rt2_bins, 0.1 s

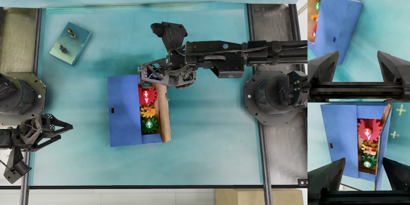R 9 -41 199, -3 34 -94, 6 -94 -34, 61. L -132 246 159, 5 -61 -79, -40 71 -58, 64. Camera -160 -29 823, 18 0 -98, 0 -100 0

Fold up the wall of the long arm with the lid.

0 126 122 128 119 127 128 13 128 128 128 128 128 128 0
